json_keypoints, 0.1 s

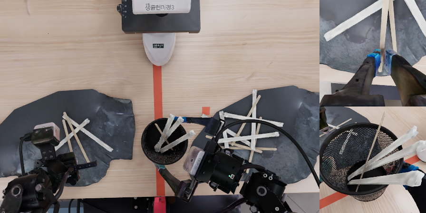R 234 -21 128, 41 82 -40, 89 -45 0, 87. L 188 200 34, 10 -5 -99, 17 -98 7, 5. Camera 299 -10 706, 1 0 -100, -4 -100 0
{"right": {"points": [184.9, -119.4, 176.6, 186.3, 2.8, 128.6, 281.8, -45.0, 128.4]}, "left": {"points": [176.6, 205.8, 153.0, 190.4, 187.7, 34.5, 186.2, 211.9, 32.9]}}

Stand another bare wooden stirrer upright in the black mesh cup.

{"right": {"points": [184.5, -119.3, 176.6, 204.4, -6.2, 128.5, 263.2, -35.7, 128.4]}, "left": {"points": [163.8, 202.9, 171.5, 188.3, 182.1, 55.4, 185.8, 201.8, 53.1]}}
